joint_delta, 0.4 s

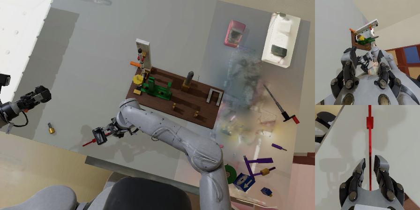R joints -4 -103 -11 -61 -23 -52 41, 275 232 17, -34 40 -85, 75 66 0, 24. L joints -138 -37 161 -107 -79 -46 -43, 336 438 302, 74 -63 -23, -15 -49 86, 57. Camera 242 4 1031, 21 6 -98, 26 -97 0

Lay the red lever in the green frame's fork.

R510495484504504500481476 L500500500500500500500499
